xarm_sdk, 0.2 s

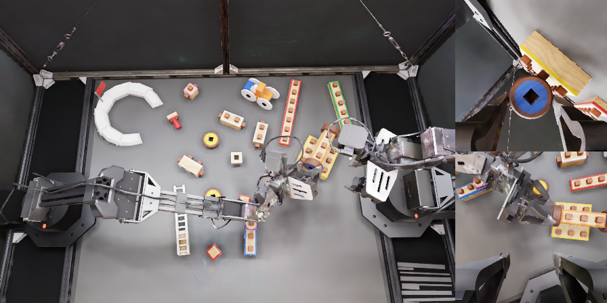R 22 -275 216, 5 34 -94, 91 -40 -10, 51. L 83 -222 74, 63 -71 -32, 39 64 -67, 51. Camera -146 0 925, 31 0 -95, -3 -100 -1
right.set_servo_cartesian([22.0, -275.1, 216.0, -174.0, -19.2, 64.2])
right.set_gripper_position(765)
left.set_servo_cartesian([83.2, -222.3, 74.2, -115.7, 42.4, -156.6])
left.set_gripper_position(768)

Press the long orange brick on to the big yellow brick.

right.set_servo_cartesian([32.4, -270.3, 206.0, -172.8, -16.2, 53.4])
right.set_gripper_position(778)
left.set_servo_cartesian([80.3, -223.2, 77.3, -115.7, 42.3, -156.6])
left.set_gripper_position(156)
